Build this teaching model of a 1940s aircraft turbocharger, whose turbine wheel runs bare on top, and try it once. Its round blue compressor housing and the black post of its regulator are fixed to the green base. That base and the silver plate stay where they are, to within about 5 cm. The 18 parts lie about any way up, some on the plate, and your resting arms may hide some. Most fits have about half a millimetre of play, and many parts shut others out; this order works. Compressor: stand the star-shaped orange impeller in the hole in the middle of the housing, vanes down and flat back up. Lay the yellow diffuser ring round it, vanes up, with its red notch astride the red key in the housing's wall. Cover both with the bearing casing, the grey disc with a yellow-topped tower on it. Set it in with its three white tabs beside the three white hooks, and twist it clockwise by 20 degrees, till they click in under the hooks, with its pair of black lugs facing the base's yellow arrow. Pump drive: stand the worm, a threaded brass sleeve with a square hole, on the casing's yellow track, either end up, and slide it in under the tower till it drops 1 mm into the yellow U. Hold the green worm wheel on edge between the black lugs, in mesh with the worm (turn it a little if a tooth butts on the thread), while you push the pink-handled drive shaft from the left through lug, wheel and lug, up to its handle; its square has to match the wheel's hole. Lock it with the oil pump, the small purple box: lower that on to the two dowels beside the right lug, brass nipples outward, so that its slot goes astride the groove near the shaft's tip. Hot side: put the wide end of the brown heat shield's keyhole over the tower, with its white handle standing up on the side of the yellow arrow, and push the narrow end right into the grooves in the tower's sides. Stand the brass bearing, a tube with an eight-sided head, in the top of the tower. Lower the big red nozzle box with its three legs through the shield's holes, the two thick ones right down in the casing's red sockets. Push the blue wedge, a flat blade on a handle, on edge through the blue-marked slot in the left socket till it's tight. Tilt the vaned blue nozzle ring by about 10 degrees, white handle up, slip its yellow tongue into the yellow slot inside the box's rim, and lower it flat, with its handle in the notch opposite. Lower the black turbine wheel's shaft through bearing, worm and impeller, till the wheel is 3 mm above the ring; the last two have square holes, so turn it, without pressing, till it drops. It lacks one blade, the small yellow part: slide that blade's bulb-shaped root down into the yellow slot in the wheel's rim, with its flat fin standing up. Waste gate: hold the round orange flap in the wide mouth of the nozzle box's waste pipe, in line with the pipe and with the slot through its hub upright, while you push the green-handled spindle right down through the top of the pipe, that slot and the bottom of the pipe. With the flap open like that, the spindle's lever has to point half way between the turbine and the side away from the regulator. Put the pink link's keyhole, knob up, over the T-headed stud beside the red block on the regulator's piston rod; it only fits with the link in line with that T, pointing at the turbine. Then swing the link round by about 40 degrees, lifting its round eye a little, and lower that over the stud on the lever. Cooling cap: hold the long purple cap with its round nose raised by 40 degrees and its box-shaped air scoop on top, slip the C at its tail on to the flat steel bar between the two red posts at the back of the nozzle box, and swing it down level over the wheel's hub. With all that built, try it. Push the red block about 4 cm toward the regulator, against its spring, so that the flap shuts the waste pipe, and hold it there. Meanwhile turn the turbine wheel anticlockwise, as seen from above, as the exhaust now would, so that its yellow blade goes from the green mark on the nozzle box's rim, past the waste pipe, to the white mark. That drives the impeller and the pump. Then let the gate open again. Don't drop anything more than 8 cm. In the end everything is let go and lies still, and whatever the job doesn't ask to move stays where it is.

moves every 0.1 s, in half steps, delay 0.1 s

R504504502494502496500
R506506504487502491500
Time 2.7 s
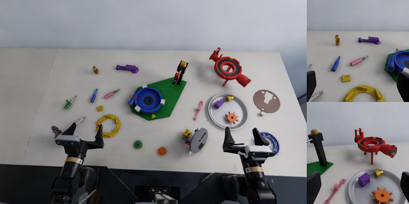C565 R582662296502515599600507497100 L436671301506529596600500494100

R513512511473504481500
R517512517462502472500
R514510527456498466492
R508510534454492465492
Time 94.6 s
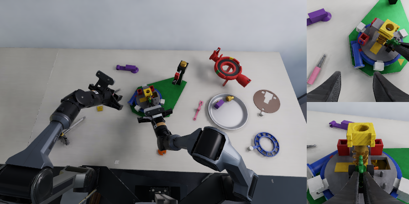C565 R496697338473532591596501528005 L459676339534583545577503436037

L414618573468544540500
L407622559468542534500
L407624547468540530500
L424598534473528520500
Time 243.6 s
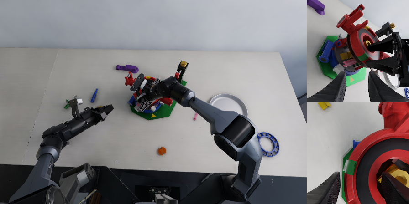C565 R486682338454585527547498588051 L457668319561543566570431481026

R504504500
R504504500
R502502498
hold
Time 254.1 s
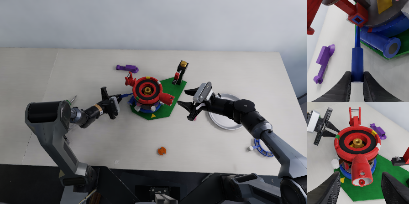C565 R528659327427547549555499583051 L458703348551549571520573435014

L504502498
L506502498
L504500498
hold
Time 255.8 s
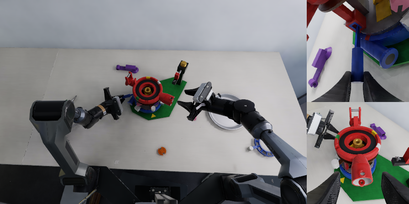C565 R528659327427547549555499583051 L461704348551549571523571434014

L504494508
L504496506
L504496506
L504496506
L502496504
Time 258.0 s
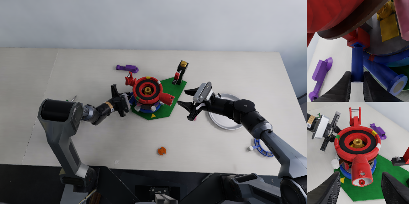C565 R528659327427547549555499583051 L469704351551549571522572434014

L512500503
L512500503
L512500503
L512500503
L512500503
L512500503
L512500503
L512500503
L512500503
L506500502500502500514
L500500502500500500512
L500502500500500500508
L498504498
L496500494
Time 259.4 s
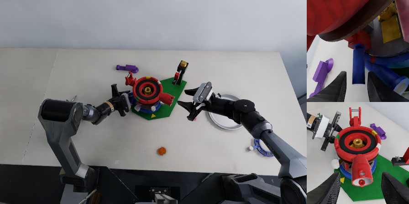C565 R528659327427547549555499583051 L469703352551549571521572434025

L493498488
L485490477
L478482465498502498500
L474478465
L472478470498498498500
L481484479
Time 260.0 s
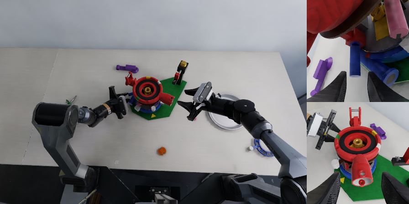C565 R528659327427547549555499583051 L467701347553549569520572434025

L485490491
L490498495
L492500494
L492500494
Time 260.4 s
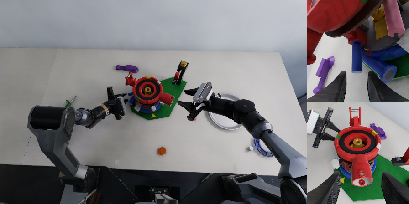C565 R528659327427547549555499583051 L466699346552549570520572434025

L492500494
L494500496
hold
hold
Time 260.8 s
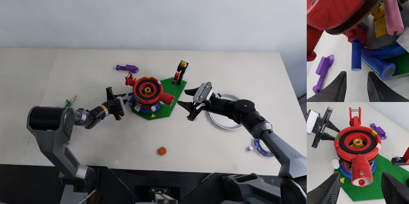C565 R528659327427547549555499583051 L465699345552549570521572434025

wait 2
R518516501486506499500 L501488482502500498500
R536532504474512497500 L504476462502502496500
R579560510456528492500 L512450421499510490500
R611578514443538489500 L520428393497516482500
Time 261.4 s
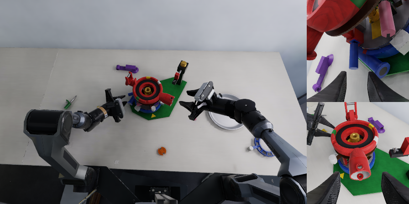C565 R534664328432554548562508578051 L465696339553549569522571433025

R639586512437548488494 L528412384495526478500
R653588507435554486494 L530408388493534478500
R660582495437558486494 L518426421497528488500
R661578485439558485500 L507444450504520498500
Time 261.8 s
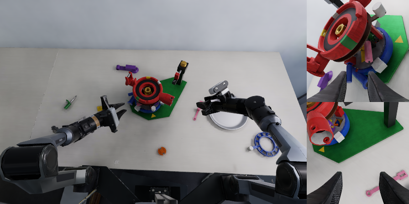C565 R558679330451576543583526549044 L468681322567543560519568429025

R665570469441560483500 L499468480508510502500
R666566457443562483500 L496482500508502502500
R665560443445566483500 L498490506506500500500
R662556433447568483500 L500490506
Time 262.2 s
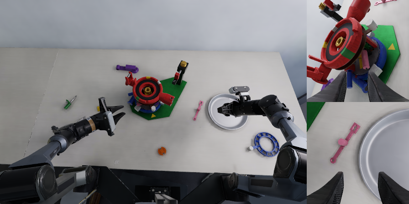C565 R582690326469590531595528512042 L468677320569543559516570430025

R660548421449568481500 L500492506
R657542411449568479500 L500492506
R649534403453566479500 L500492506
R639530400457564478500 L500492506
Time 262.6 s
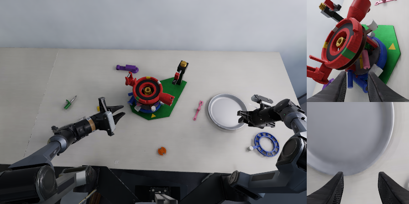C565 R612700311489599509592513462042 L468677320569543559515571431025

R606520420469546484500 L500492506
R575512444477530487500 L500494506
R540502472490512493500 L500494504
R520498491496504498500 L500498504
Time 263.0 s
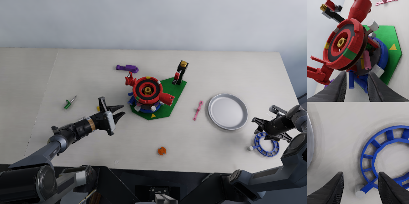C565 R625703301497600496582500443042 L468677320569542559516571432025

R510496497
R508496498
R506496498
R506496498
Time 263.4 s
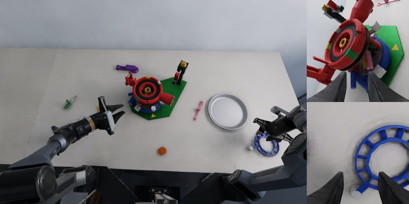C565 R626703301497600496582500442042 L468676320569541560516572432025

R504496500
hold
hold
hold
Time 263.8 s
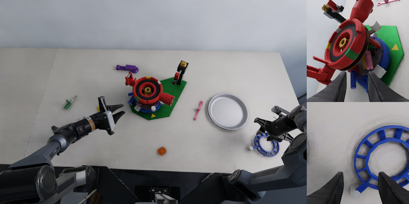C565 R626703301497600496582500442042 L468676320569541560516572432025

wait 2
R510492507504516498500
R519484517506534496500
R523488523506566498500
R523494525504588502500
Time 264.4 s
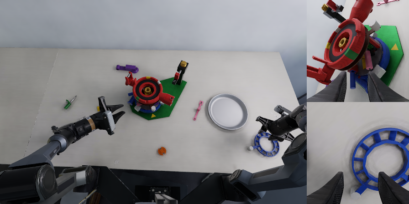C565 R629701302499600498573499432042 L468676320569541560516572432025

R513508513500570506500
R502516506498540508500
R496512502498516506500
R496506502500508504500
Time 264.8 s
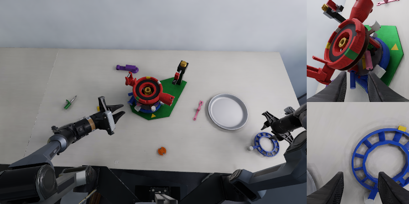C565 R632703303496600497551500414042 L468676320569541560516572432025

R498500502
R498500504
R496500504
R496500504
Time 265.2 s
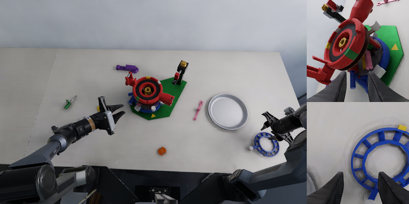C565 R632703303496600497550500413042 L468676320569541560516572432025

R496500502
hold
hold
hold
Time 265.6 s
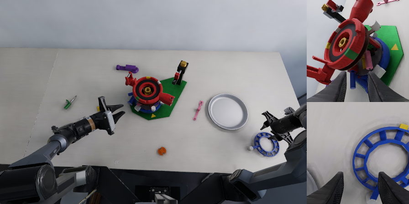C565 R632703303495600498548501412042 L468676320569541560516572432025

hold
R504518506502498496500
R509534510504498492500
R504552508504498494500
R498564504
R492552498498498500500
R488538495
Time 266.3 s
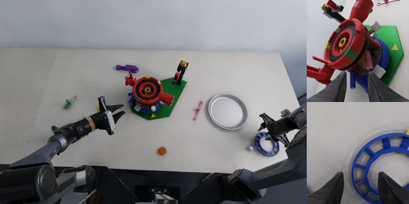C565 R632712304496600498548500412042 L468676320569541560516572432025

R490520495498498502500
R492512494
R494506498
R496506498
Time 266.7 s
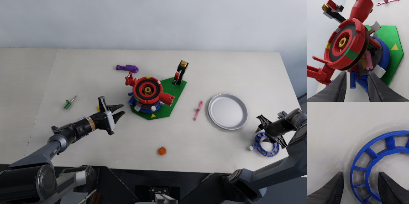C565 R631714303495600497548500412042 L468676320569541560516572432025

R496506498
R496506498
R496504500
R498504500
hold
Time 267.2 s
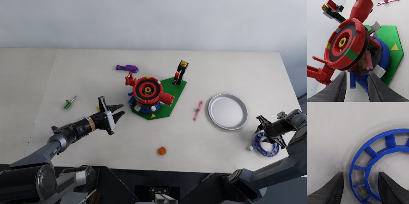C565 R631714303495600497548500412042 L468676320569541560516572432025

hold
hold
hold
hold
R500500500498498500469
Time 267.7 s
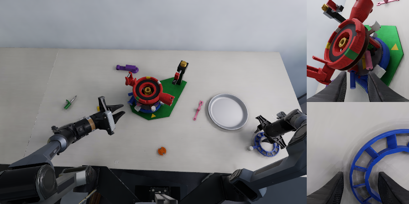C565 R631714303496600498548500412042 L468676320569541560516572432025

R500500500498498500469
R500498500498500500484
R500498500500500500488
R502498500500500500488
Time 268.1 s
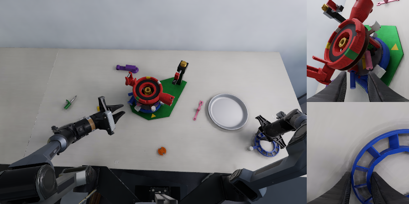C565 R630715303496600498549500413024 L468676320569541560516572432025

R502498502500500500488
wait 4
R500492498498500502490
R498484492
R495470490496502502490
R496458492
R500458498
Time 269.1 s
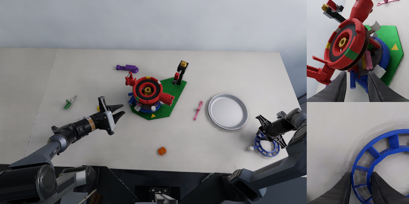C565 R630712303494600496548499413024 L468676320569541560516572432025

R504464500502500498490
R504476502
R504484502
R504490500
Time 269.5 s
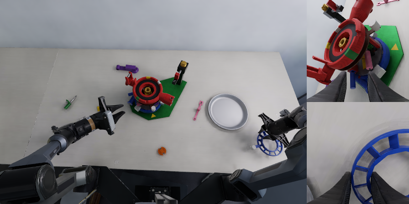C565 R630708303494600497548500412024 L468676320569541560516572432025

R504492500
R502492498
R502492498
R502492498
R502492498
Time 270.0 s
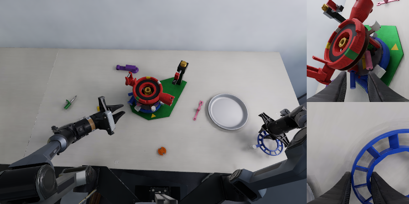C565 R630708303494600497548500412024 L468676320569541560516572432025

R502494498
R502496498
hold
hold
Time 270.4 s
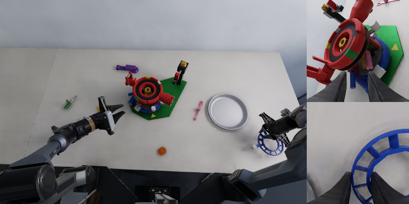C565 R631707303495600497548500412024 L468676320569541560516572432025

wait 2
R487490517508502500490 L522490499498506494500
R476480535516504501490 L544482498495510488500
R443458563526504507490 L592462489491522478500
R415444585535506510490 L627448481488532471500
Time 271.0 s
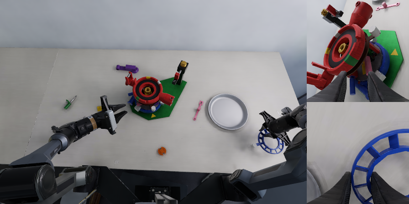C565 R628703307495600503548505412024 L474674320574539555515570430025

R383438589539504518490 L652442461486540467506
R364440584537506524490 L661440445484544467506
R349446567532504532490 L654444427482544471505
R341448557530504534490 L644446420480542473500
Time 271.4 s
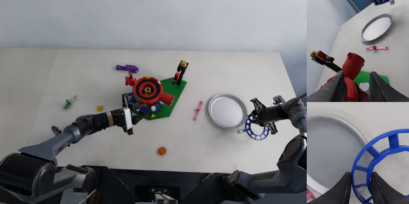C565 R608692321484596524546528416024 L500665312591528531508562422031

R338448541526502539490 L608460430487534483500
R338446533524502539490 L577474442493526490500
R339440521522502541490 L540486466498514496500
R338436511520502543490 L519494483498506498500
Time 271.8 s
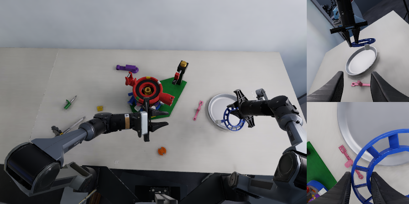C565 R581682327465586536539549422024 L515660302596522514498559419032

R343432495519502547490 L506498496
R347428485515502549490
R358428474511500549490
R368430467509500548490
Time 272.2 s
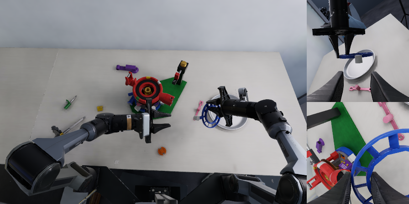C565 R554670324443570543526565428024 L516660302597522514498558419032

R402450469506500536490
R432468474503500524490
R467488486501500510490
R490500495
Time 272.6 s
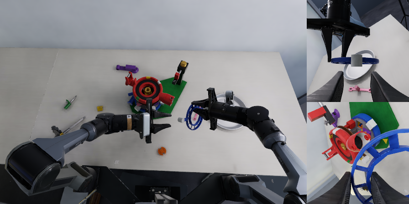C565 R540663319431559543518571432024 L516660302597522513498558418032

R498506500
R502508502
R502508502
R502506502
R502506504
R502506504
R500504504
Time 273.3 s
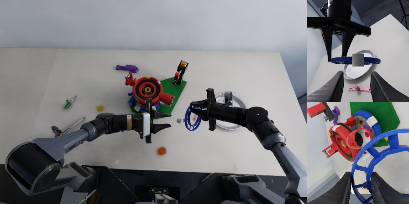C565 R540663319432559543518570431024 L516660302597522514498558418032

R500504502
hold
hold
hold
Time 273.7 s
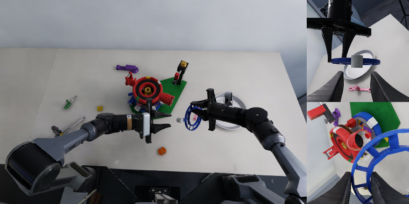C565 R540663320432559544517570431024 L516660302597522514498558418032

hold
L516502507504498500500
L533506512506496500500
L547510515504496500500
L555514515
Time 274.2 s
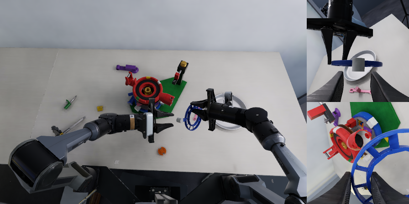C565 R540663320432559544517570431024 L520661303596522515499559419032

L544510506500500500500
L534506498500504500500
L518504495
L508502498
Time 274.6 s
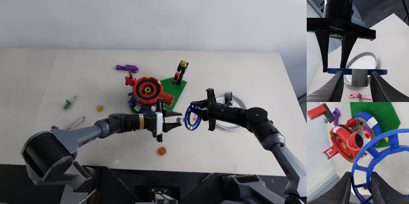C565 R540663320432559544517570431024 L527662304597522514499558419032

hold
hold
hold
L500500500502500500475
L500500498502500500475
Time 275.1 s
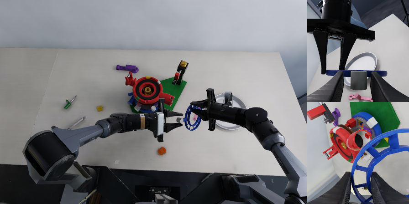C565 R540663320432559544517570431024 L527662303597522514498558419026

L500500500502500500488
L500500500502500498491
L500500500502500498491
L500498500500500500491
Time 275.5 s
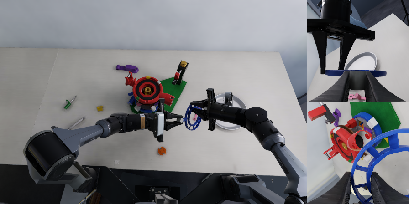C565 R541663320432559544517571431024 L527663304597522514498559419017

L498498498
hold
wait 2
R500500500498500500514
R500500500498500500512
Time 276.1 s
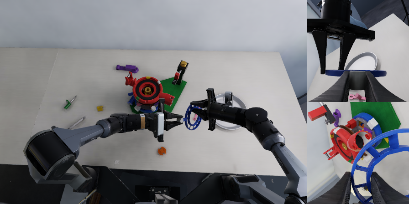C565 R541663320432559544516571431028 L527663304597522514499559419017

R500500500500500500507
hold
hold
hold
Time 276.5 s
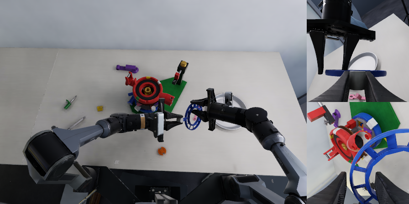C565 R541663320432559544516570430035 L527662304597522514499558419017

hold
hold
R504496492498498500500
R507492484496496500500
R518480471494494502500
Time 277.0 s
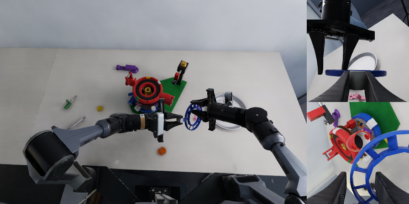C565 R541664319432560543518569430035 L527662303597522514498558419017

R528466460496494502500
R534462466
R535460476502500502500
R526470493504504502500
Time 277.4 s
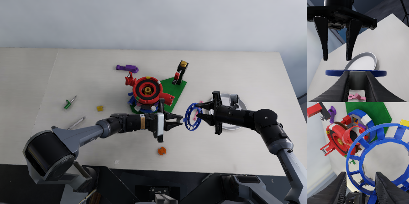C565 R546660314431560540519568429035 L527662303597522514498558419017

R516478505506506500500
R508486508
R506488506
R506488506
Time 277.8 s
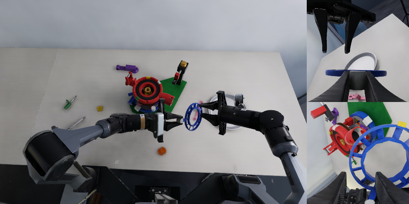C565 R548658314432560542518569430035 L527662303597522514498558419017

R506488506
R504488504
R504488504
R504492504
R502496504
hold
